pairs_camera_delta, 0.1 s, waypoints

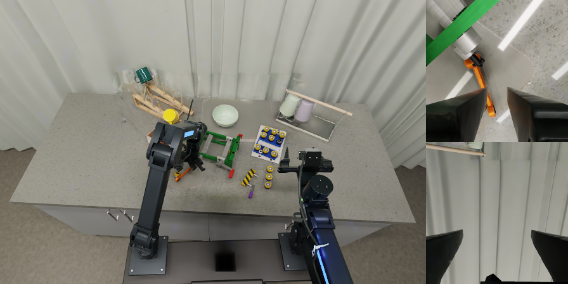R 300 29 831, 4 -78 62, -100 -1 5, 86. L -96 116 1122, -10 67 73, 55 65 -52, 23. Camera 1059, 0 -56 -83

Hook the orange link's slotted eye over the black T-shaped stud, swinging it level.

R: position x=+0 y=+0 z=+0 rotation rx=+0.1 ry=-0.1 rz=-0.2 | L: position x=-31 y=+5 z=+18 rotation rx=-3.3 ry=-14.4 rz=-6.9 grip=-1
